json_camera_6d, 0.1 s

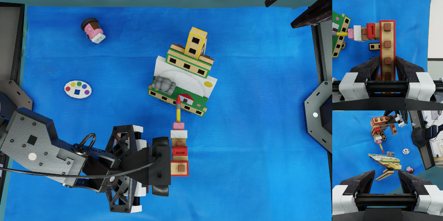R 178 -146 415, -55 51 66, -83 -44 -35, 52. L -35 119 586, 48 20 86, 0 97 -22, 31. Camera 770, 1 -23 -97
{"right": {"position": [0.178, -0.146, 0.415], "rotation": [-0.107, 0.737, -0.667, -0.826, -0.440, -0.353], "gripper": 0.052}, "left": {"position": [-0.035, 0.119, 0.586], "rotation": [0.879, -0.109, -0.464, 0.002, 0.974, -0.225], "gripper": 0.031}}

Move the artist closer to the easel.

{"right": {"position": [0.178, -0.146, 0.415], "rotation": [-0.108, 0.737, -0.668, -0.826, -0.440, -0.352], "gripper": 0.052}, "left": {"position": [-0.034, 0.113, 0.571], "rotation": [0.871, -0.068, -0.487, -0.053, 0.972, -0.230], "gripper": 0.000}}
